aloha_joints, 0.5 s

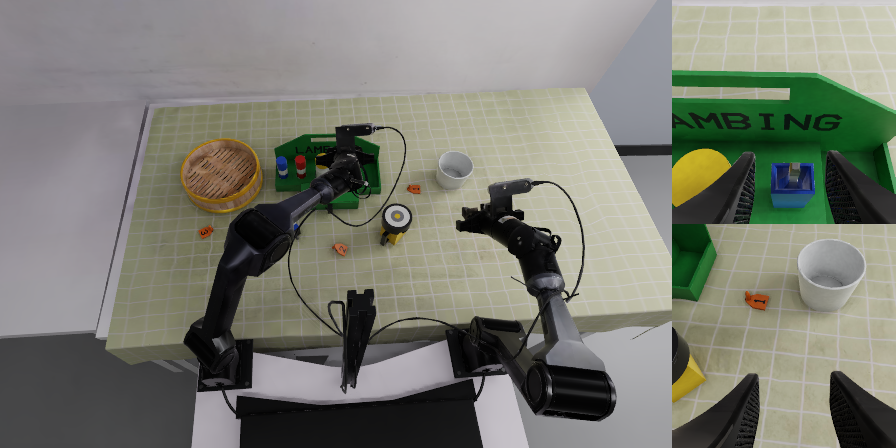R joints -10 52 -32 26 30 -36, 268 -292 189, 73 12 -67, 16 -99 0, 37. L joints -46 124 -100 54 41 -77, 489 -6 137, 77 -1 -63, -1 -100 1, 37. Camera -196 48 991, 48 -2 -88, -5 -100 0
[-0.795, 2.165, -1.747, 0.951, 0.720, -1.346, 0.38, -0.174, 0.914, -0.557, 0.459, 0.526, -0.620, 0.38]

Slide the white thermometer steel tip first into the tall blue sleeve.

[-0.789, 2.182, -1.756, 0.950, 0.706, -1.335, 0.38, -0.174, 0.914, -0.557, 0.459, 0.526, -0.620, 0.38]
